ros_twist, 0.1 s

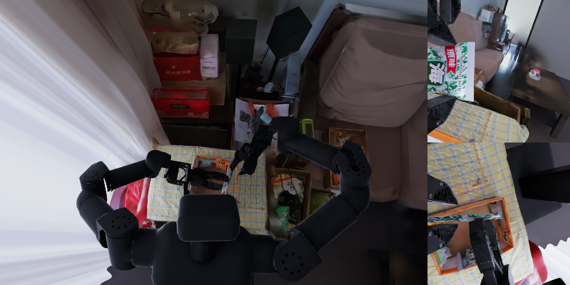R 319 -101 271, -32 29 -90, 36 92 17, 28. L 268 -61 203, -9 -95 -29, -31 30 -90, 73. Camera 38 -21 1417, 33 2 -94, 7 -100 0

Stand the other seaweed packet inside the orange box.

right_twist: {linear: {x: -0.041, y: 0.039, z: -0.105}, angular: {x: -0.02, y: 0.02, z: 0.12}}
right_gripper: {position: 0.028}
left_twist: {linear: {x: 0.000, y: 0.000, z: 0.000}, angular: {x: 0.00, y: 0.00, z: 0.00}}
left_gripper: {position: 0.068}
